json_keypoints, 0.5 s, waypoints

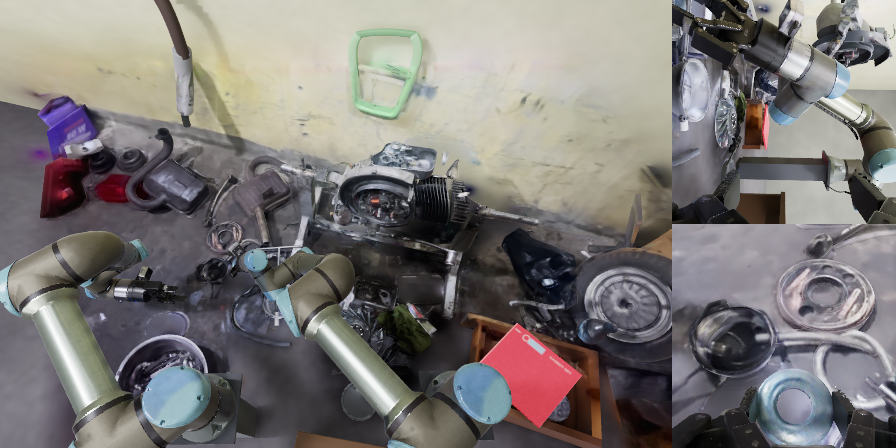R 577 372 96, 37 40 -84, 74 -67 0, 64. L 383 519 261, -9 -100 0, 1 0 100, 88. Camera -114 -8 1547, 52 -1 -85, -1 -100 0
{"right": {"points": [533.2, 323.4, 197.2, 545.8, 399.7, 96.2, 608.4, 343.6, 96.6]}, "left": {"points": [393.9, 638.5, 261.3, 383.2, 518.8, 314.7, 382.6, 519.2, 207.1]}}

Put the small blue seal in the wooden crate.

{"right": {"points": [453.3, 184.2, 193.6, 507.1, 238.9, 98.8, 524.9, 199.1, 96.0]}, "left": {"points": [393.8, 638.2, 261.5, 383.1, 518.5, 314.9, 382.6, 518.9, 207.3]}}
